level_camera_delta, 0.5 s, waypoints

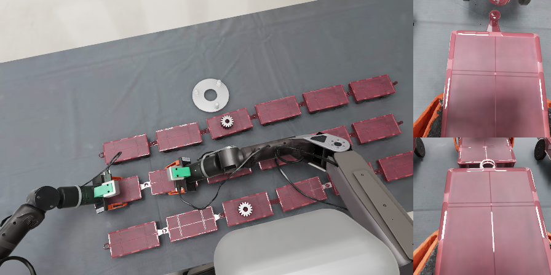R -116 876 119, -83 53 -17, -20 1 98, 75. L -281 889 83, 62 77 15, 24 -1 -97, 75. Camera 923, 0 96 29, 100 0 0

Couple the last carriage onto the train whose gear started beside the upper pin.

R500508501502500493487 L503500501500500500486
